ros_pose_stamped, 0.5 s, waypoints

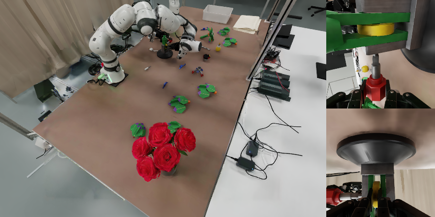R 216 -25 90, -93 14 -33, -15 -99 0, 12. L 194 75 96, 89 19 -41, -43 4 -90, 33. Camera 859 -1159 866, -32 51 -80, 86 50 -3
right_pose: {position: {x: 0.2158, y: -0.0248, z: 0.0902}, orientation: {x: -0.813, y: 0.062, z: 0.578, w: 0.041}}
right_gripper: {position: 0.0123}
left_pose: {position: {x: 0.1940, y: 0.0749, z: 0.0956}, orientation: {x: -0.618, y: 0.570, z: -0.311, w: 0.443}}
left_gripper: {position: 0.0329}

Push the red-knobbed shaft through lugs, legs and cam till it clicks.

right_pose: {position: {x: 0.2157, y: -0.0262, z: 0.0902}, orientation: {x: -0.812, y: 0.062, z: 0.579, w: 0.040}}
right_gripper: {position: 0.0004}
left_pose: {position: {x: 0.1935, y: 0.0651, z: 0.0960}, orientation: {x: -0.619, y: 0.571, z: -0.309, w: 0.441}}
left_gripper: {position: 0.0001}
